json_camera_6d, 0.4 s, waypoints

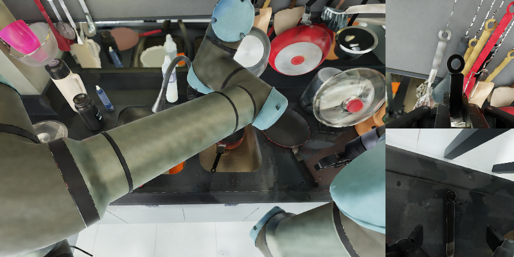R 468 135 713, -26 50 82, -94 6 -34, 88. L 131 -349 617, 20 -51 84, 95 -11 -29, 18. Camera 922, 0 -55 -83
{"right": {"position": [0.468, 0.135, 0.713], "rotation": [0.217, 0.862, -0.459, -0.940, 0.058, -0.336], "gripper": 0.088}, "left": {"position": [0.131, -0.349, 0.617], "rotation": [-0.241, -0.855, -0.459, 0.950, -0.110, -0.294], "gripper": 0.018}}

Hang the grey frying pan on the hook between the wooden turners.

{"right": {"position": [0.468, 0.135, 0.713], "rotation": [0.216, 0.862, -0.459, -0.940, 0.057, -0.336], "gripper": 0.088}, "left": {"position": [0.279, -0.384, 0.624], "rotation": [0.041, -0.730, -0.682, 0.956, 0.228, -0.186], "gripper": 0.000}}
